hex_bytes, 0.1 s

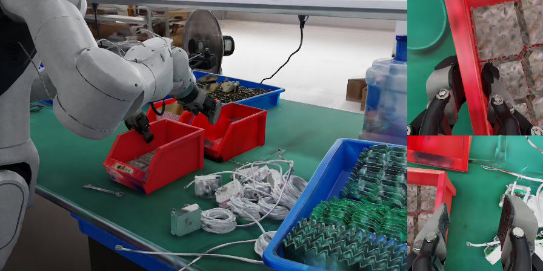R 9 334 1114, 41 64 65, 85 0 -53, 56. L -167 443 1233, 35 88 33, 68 0 -74, 16. Camera 525, 0 33 94, 100 0 0

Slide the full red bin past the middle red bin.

8008008008008008008827F87B87FC8038057ECFFF
